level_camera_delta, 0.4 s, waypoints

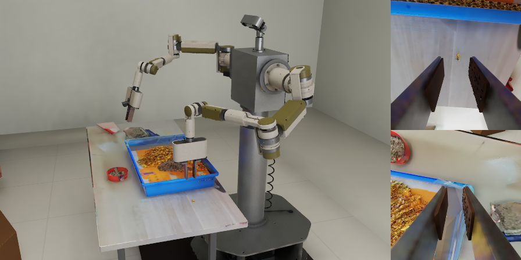R -368 667 2006, -25 96 -12, -47 -1 88, 18. L -23 769 1517, 0 100 0, 93 0 37, 30. Camera 890, 0 34 94, 100 0 0

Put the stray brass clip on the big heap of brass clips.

R500500500500500500501 L511495480500508500501
